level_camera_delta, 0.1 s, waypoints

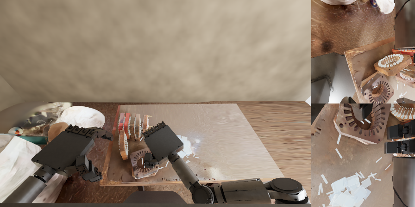R -9 638 308, -1 100 5, -22 5 -97, 52, tips -107 -44 148, -128 -97 148, -106 -117 150, -51 -80 42, -34 -101 43. L -231 530 218, 12 99 -8, -40 12 91, 131, tips -106 20 158, -179 163 137, -155 185 138, -47 84 40, -28 103 41. Base. Camera 757, 0 70 72, 100 -1 0

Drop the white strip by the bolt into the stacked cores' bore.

R527524491494510488499i500500500m500500500r499500498l500500500 L499500500500499500499t501499500i499501500m499501499r500500499l500500498 B500500500
